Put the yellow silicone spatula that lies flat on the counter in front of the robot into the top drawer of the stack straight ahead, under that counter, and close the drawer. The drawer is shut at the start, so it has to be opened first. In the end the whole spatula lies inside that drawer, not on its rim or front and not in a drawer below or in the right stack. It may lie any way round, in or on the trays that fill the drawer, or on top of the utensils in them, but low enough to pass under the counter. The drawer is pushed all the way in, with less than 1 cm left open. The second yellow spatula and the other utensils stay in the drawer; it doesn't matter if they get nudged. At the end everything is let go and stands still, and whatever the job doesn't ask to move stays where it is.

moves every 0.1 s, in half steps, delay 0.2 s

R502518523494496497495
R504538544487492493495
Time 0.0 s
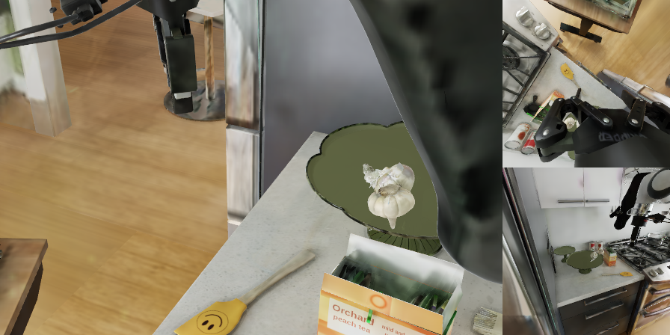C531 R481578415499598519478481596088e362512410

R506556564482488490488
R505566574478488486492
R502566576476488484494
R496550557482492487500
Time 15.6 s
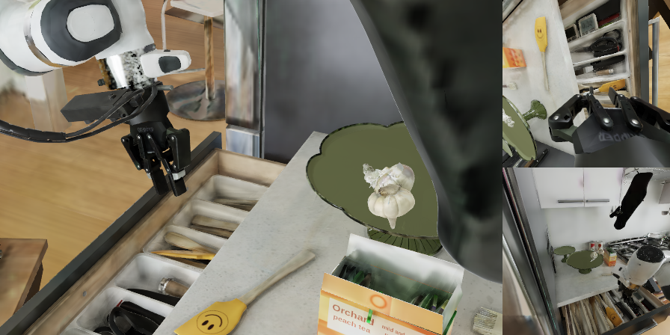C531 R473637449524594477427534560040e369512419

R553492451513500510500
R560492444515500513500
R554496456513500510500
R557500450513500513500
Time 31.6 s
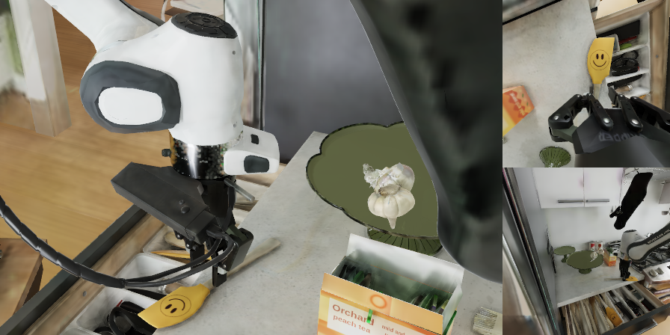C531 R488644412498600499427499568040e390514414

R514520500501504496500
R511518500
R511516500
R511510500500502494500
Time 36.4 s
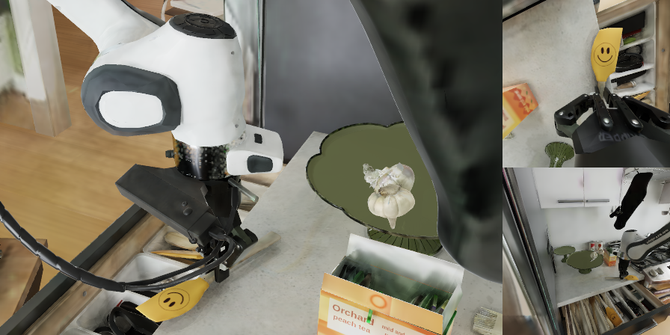C531 R491641413501600501428500570017e388514413

R500474494
R502494493
R502502493
R503504492
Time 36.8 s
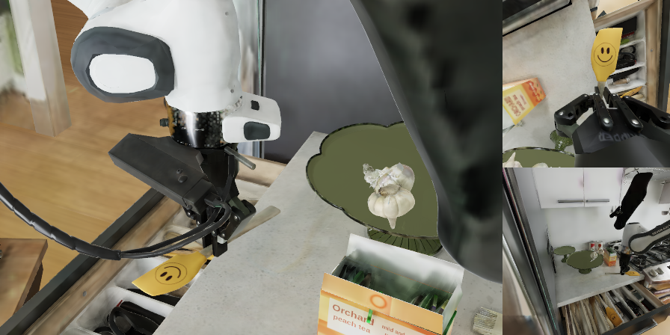C531 R491633413502600502428500570017e383513413

R504502493
R506502494
R507502496
R509502497
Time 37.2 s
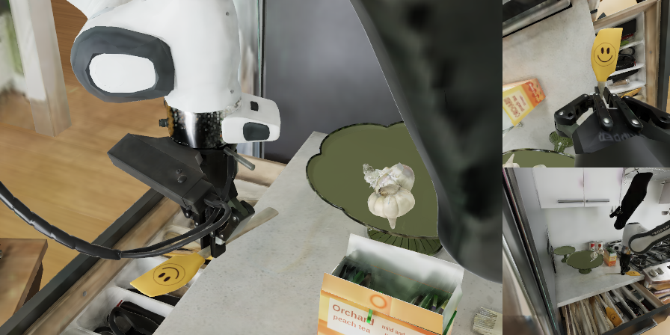C531 R490633413501600501428500569017e383513413

R507502499
R504500499
hold
hold
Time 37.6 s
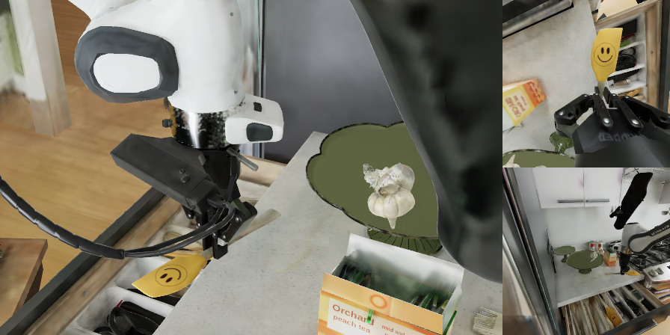C531 R491633412501600501428500570017e384513413

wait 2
R480500508500494500490
R462500515500490500490
R435502524500482500490
R410502534501476499490
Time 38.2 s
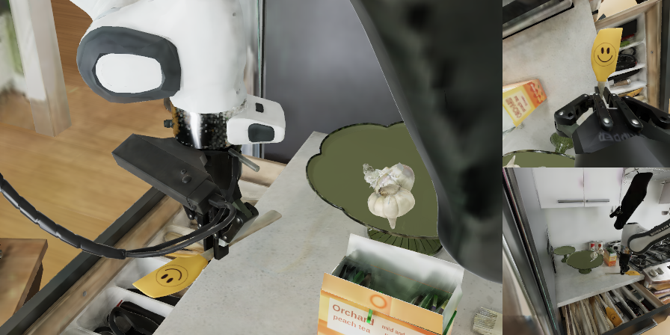C531 R491634412500600500428500569017e383513413

R416498531501478499490
R408494534501476496490
R402494537503472494490
R417496533503476494490
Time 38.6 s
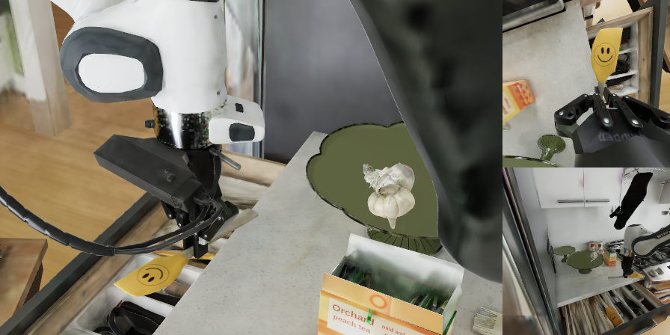C531 R482635415498600500423499564017e377512413

R413506534503474494490
R410518534502472493490
R425518529502476493490
R435540527503476492490
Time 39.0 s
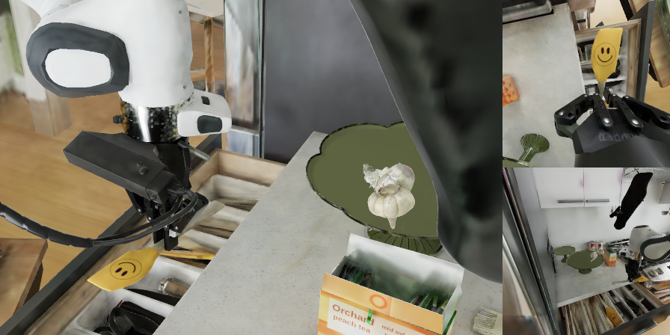C531 R472635419497600500418498557017e370511412

R443556525503478492490
R456554521503480492490
R469568517503484492490
R481580512503486492490
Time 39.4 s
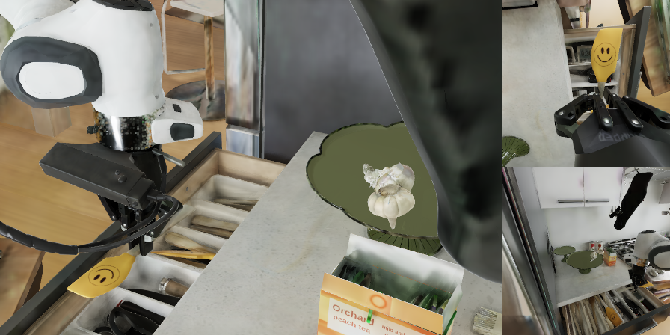C531 R463641422497600499413498549017e365511412

R490574510503488492490
R493586510503488494490
R498594510503488494490
R500582508504490496490
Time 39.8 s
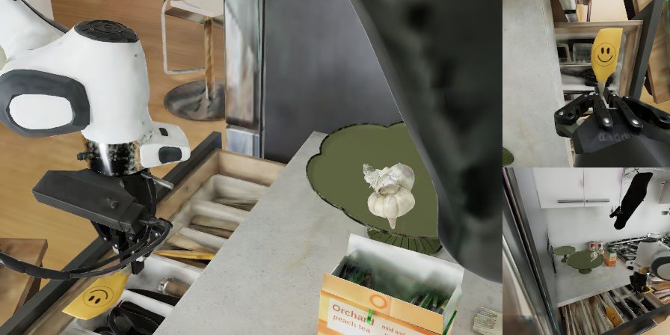C531 R460652422499600499411499545017e371512413

R500586508503492497490
R500588508504494496490
R501582507504496496490
R500574506504496496490
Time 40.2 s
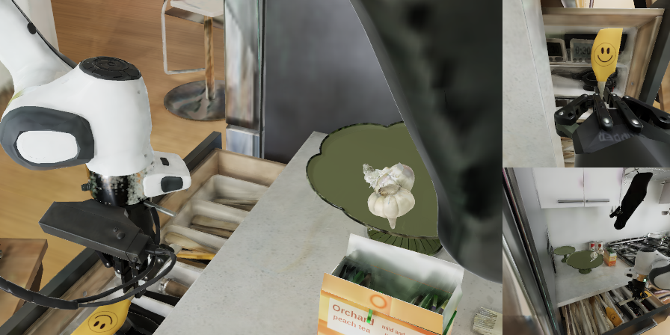C531 R460662423499600499410499543017e381512414

R500554503
R504534501503498494490
R507516504503498494490
R508504503502498493490
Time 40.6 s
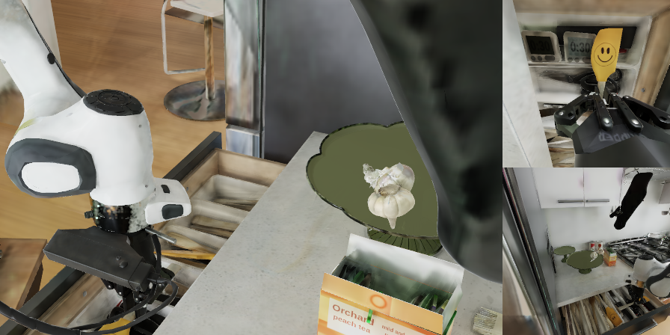C531 R459672423498600500409498542017e392515416

R507500504502496493490
R507498504502496493490
R506498503503496494515
R501500501501498496515
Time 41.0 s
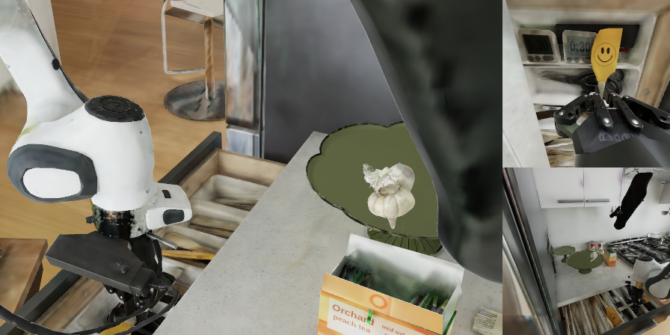C531 R459674423499600500409499542017e394516417

R497502500500498497515
R496502499501500499507
R493502498
R494502500
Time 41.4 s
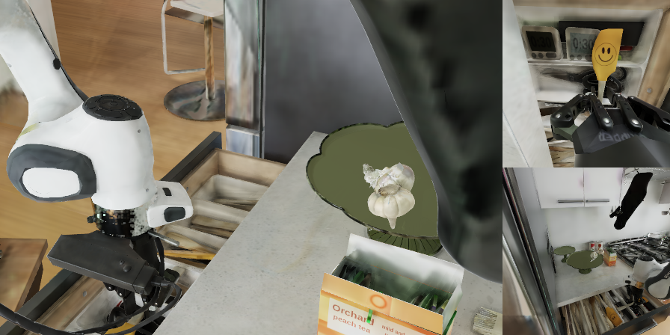C531 R460673424501600501409500541032e394516417

hold
hold
hold
hold
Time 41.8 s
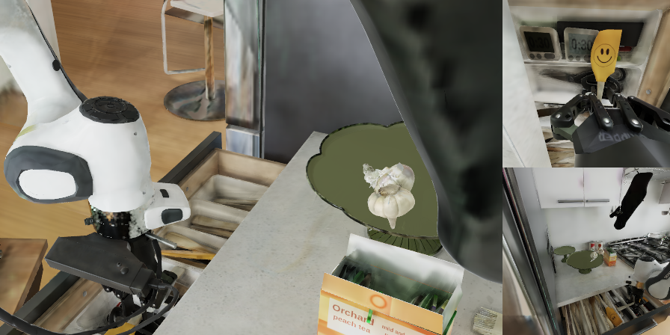C531 R460674423501600501409500541032e393515417

hold
R501482501
R500464503
R500430511
R498396521
R495370530
R495356535
R494388525
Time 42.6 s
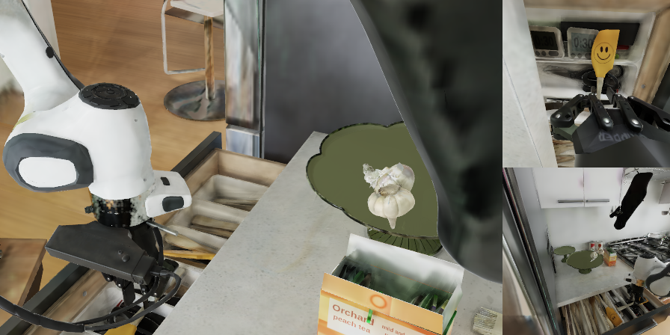C531 R461665426501600502408500540032e385513415

R491426511
R490464498494502503500
R489486494493504504500
R487496493493504504500
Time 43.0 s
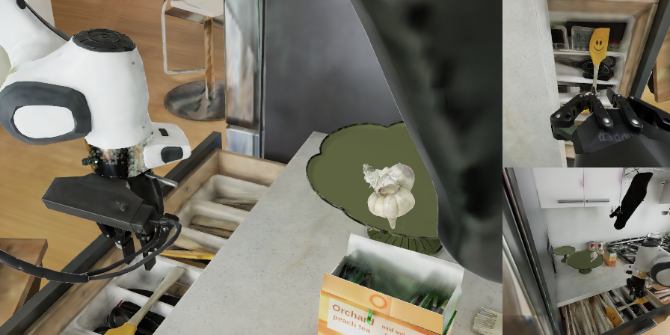C531 R461652430503600504408501540032e372511413

R490496493493504504500
R492494494494502503500
R497492494
R500492494
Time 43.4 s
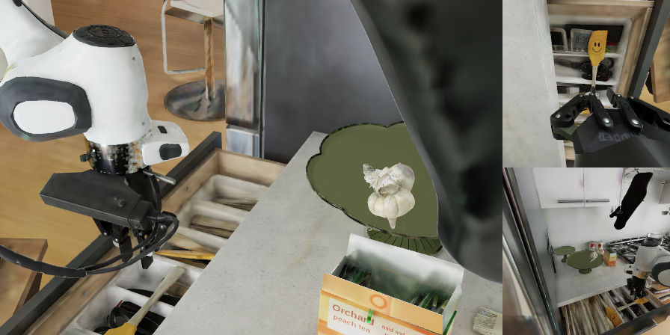C531 R460652429501600502409500540032e371511413

R503492494
R504496496
R503498497
hold
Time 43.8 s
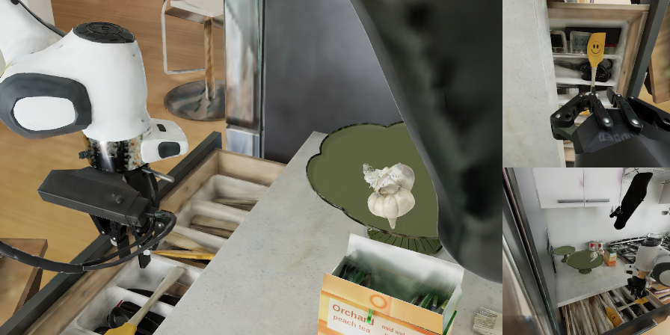C531 R460651429501600500409501541032e370511413

hold
hold
R494498528499502499500
R485496554
R476494579496502496495
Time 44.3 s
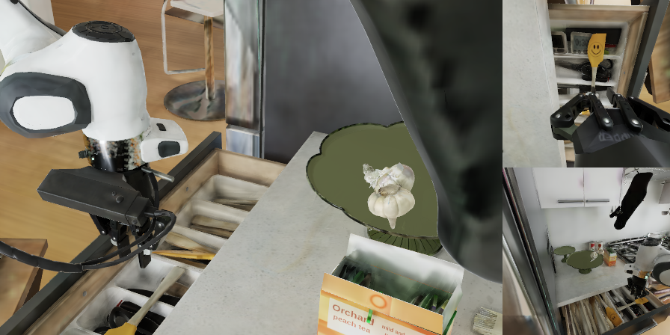C531 R460651429501600500409501541032e369511413

R470492593496502496495
R466492600494504494500
R469494575496504496500
R469494572496504496500
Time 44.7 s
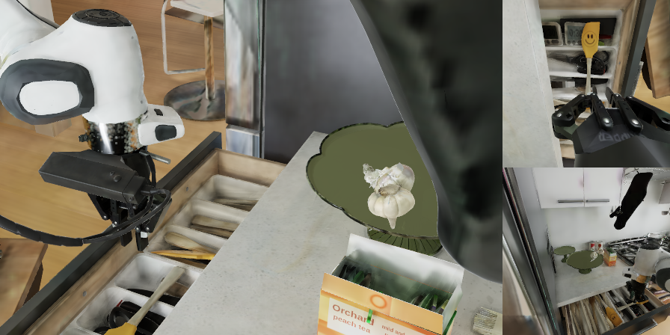C531 R457650441503600497409504542026e368511415

R469494572497504494500
R468494584497504494500
R472494569
R473494576497502497493
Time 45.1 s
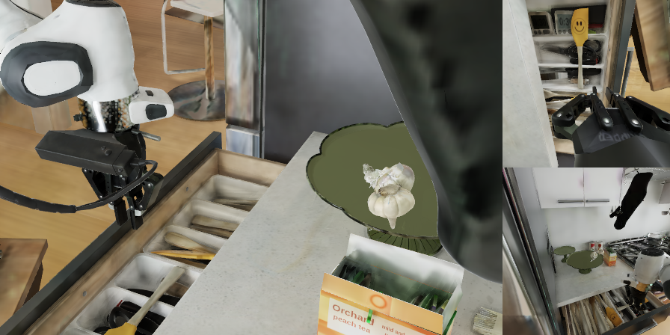C531 R453649452505600495410507544026e366511417

R476492579496502496493
R475492592494504494495
R479496576
R479506582496502496494
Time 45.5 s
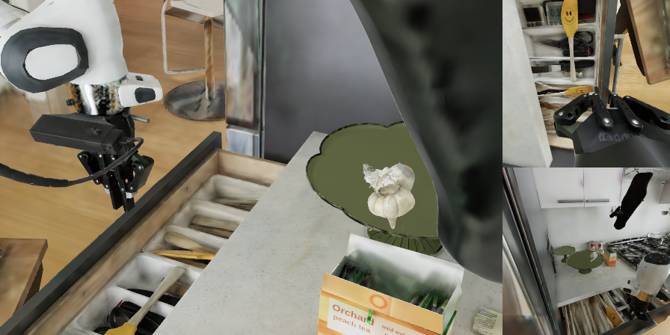C531 R450648462508599492411511545019e364512419

R479514585493502493494
R477522597490504493500
R480522583493502496500
R485532585492502494493
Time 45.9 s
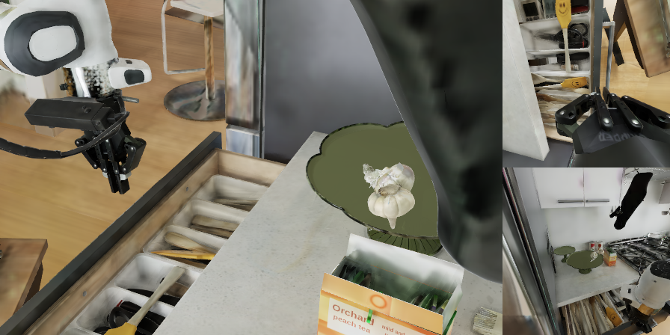C531 R447647473514598487413519545013e365512421

R487540585489504491493
R487548593485504487495
R487544582489504494500
R490554582486504491495
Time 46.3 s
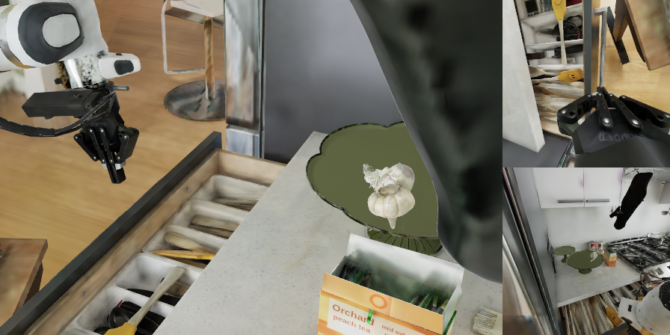C531 R444650483522595479415529543006e371513426

R496564582482504487495
R495566578482504487495
R495580569479506484500
R499592554473506478500
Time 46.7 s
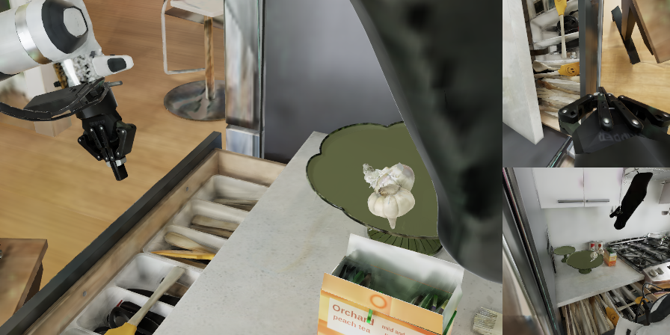C531 R444654490531591471418541541001e382515431

R514600531468506475500
R522606517468506475498
R532594505475504485498
R540576495482504493498
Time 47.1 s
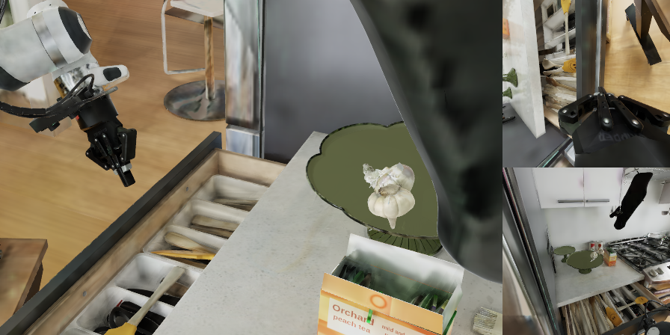C531 R447662495543580458427558536001e397522440

R541554491490502498498
R544544485
R557544473497500506498
R568544464498500507498
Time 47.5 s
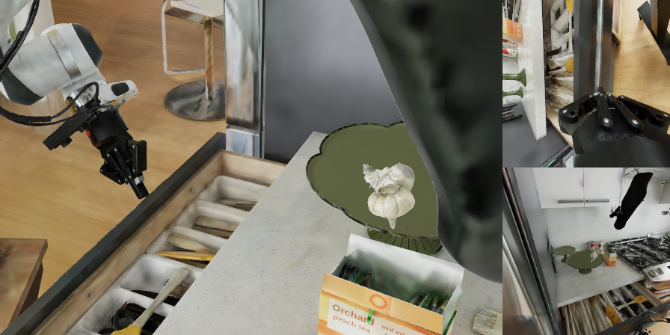C531 R454667494549572450433567532001e406529447

R578544460498498510498
R584544457500496511498
R587544457500496514498
R560544470500496514498
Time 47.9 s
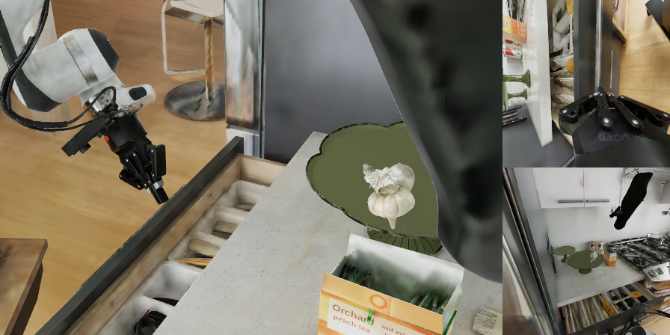C531 R464667489550570449436569533001e408530446

R558546471500496514498
R557546473500494514498
R564544474501494513498
R547544482501494513498
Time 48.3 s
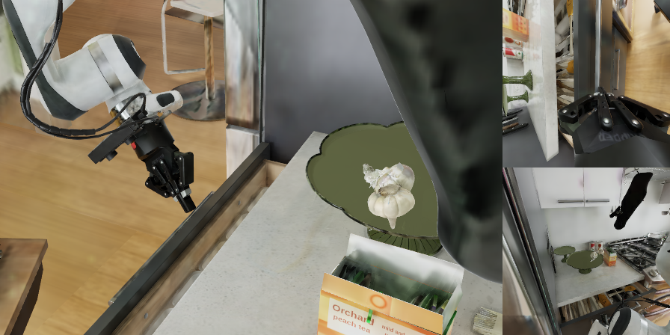C531 R478667482549570448436569533001e411531443

R555544480501494513498
R563546475501494513498
R573546471501492513498
R560546478501492513498
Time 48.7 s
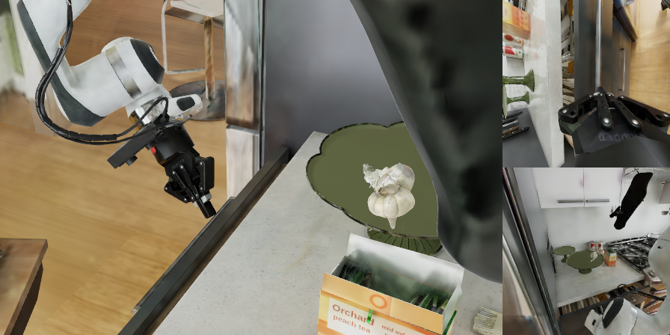C531 R486667478549570448436569533001e414532442

R564548474501494513498
R568548473501494513498
R564548477501494513498
R560550478501492513498
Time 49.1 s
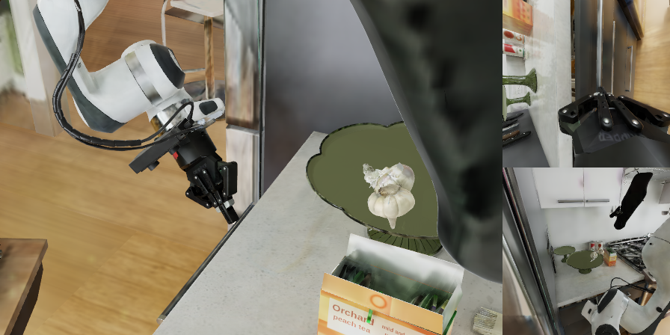C531 R498666473549570448436569533001e417533440

R543550486501492513498
R526550495501492513498
R511550500503494511498
R500500500500500500498
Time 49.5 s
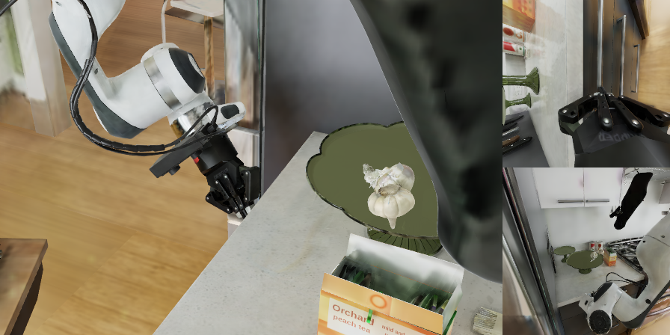C531 R505666469549570448436570533001e419535438

R500500500
hold
R493508501
R487516501
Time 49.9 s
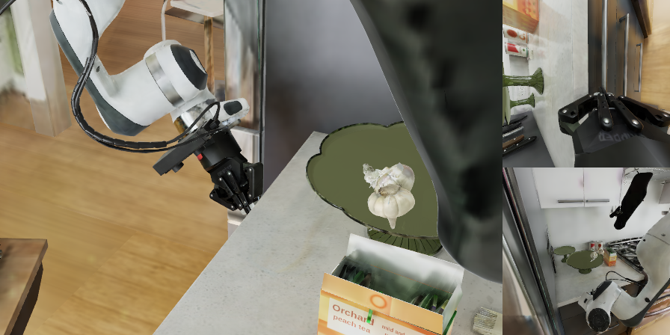C531 R507663469550569447438571534001e419534438

R484520501
R483520503
R486520503
R489516505
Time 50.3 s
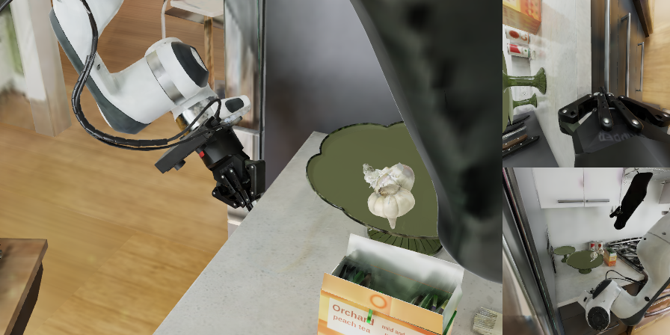C531 R507663469550569447438571534001e419534438

R494512506
R499508504
R501504501
hold
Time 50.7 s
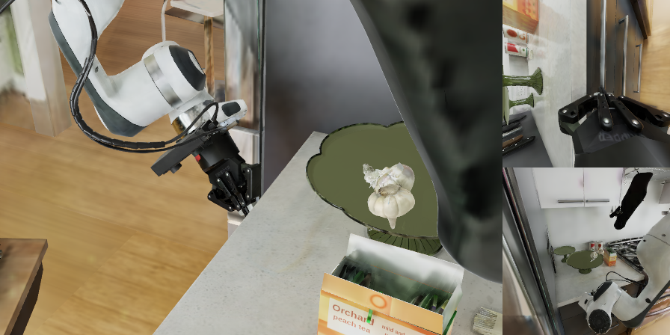C531 R505665469550569447437570532001e419535438

hold
hold
hold
R483494508
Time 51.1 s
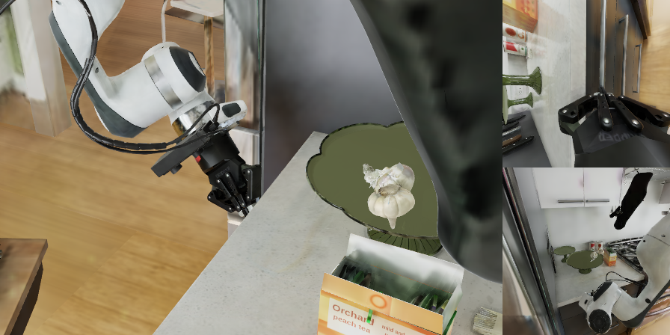C531 R506665469549569448436570532001e419535438

R466490516
R442468529500500497514
R420448533500500497513
R416410528499502496540
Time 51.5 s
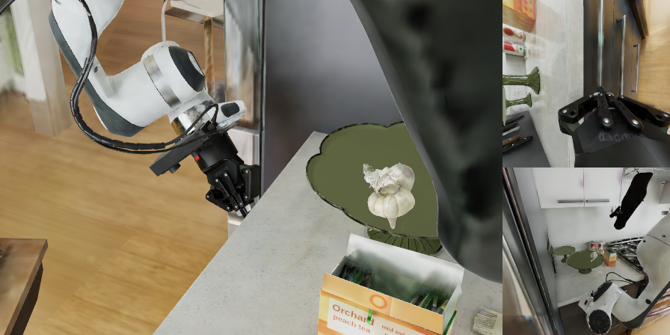C531 R503666471548571448435569533004e417533439

R422376517497502494536
R432354507494502494540
R438346499494502494540
R452384488493502496540
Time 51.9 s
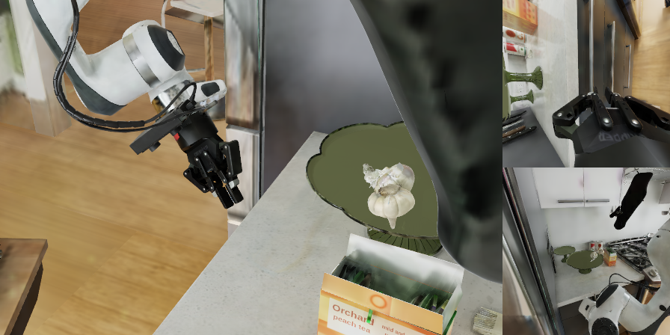C531 R494657478548572450435568535029e411529439

R465426481493500496540
R475466477492500497535
R481488477493502498526
R485494481493502498516
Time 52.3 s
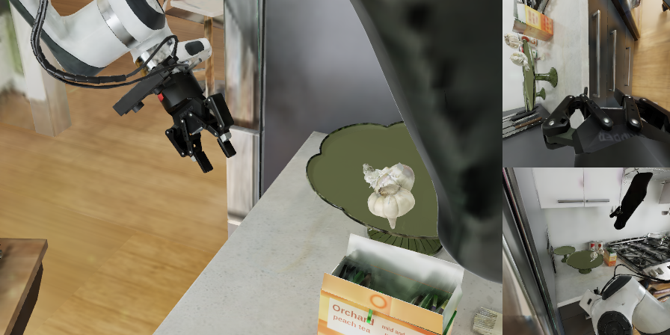C531 R490641480550571450436569535067e400522436

R489492483493502498507
R490490487
R493488493
R497490494
